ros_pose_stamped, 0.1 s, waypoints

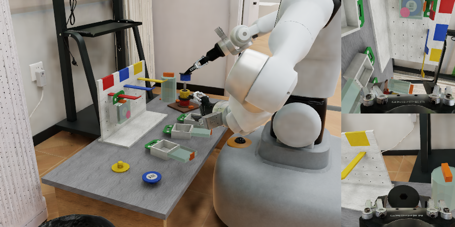R 512 -264 447, 76 30 -57, 24 -95 -18, 60. L 367 75 422, 77 -59 -23, 27 -2 96, 73. Camera -23 1165 877, 36 -85 -38, -92 -39 0
right_pose: {position: {x: 0.5119, y: -0.2637, z: 0.4471}, orientation: {x: -0.884, y: -0.068, z: -0.441, w: 0.137}}
right_gripper: {position: 0.0597}
left_pose: {position: {x: 0.3673, y: 0.0751, z: 0.4220}, orientation: {x: 0.676, y: 0.398, z: 0.232, w: 0.575}}
left_gripper: {position: 0.0735}

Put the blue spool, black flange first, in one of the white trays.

right_pose: {position: {x: 0.4961, y: -0.2269, z: 0.4471}, orientation: {x: -0.881, y: 0.007, z: -0.422, w: 0.212}}
right_gripper: {position: 0.0453}
left_pose: {position: {x: 0.3620, y: 0.0239, z: 0.4320}, orientation: {x: 0.676, y: 0.414, z: 0.219, w: 0.569}}
left_gripper: {position: 0.0721}
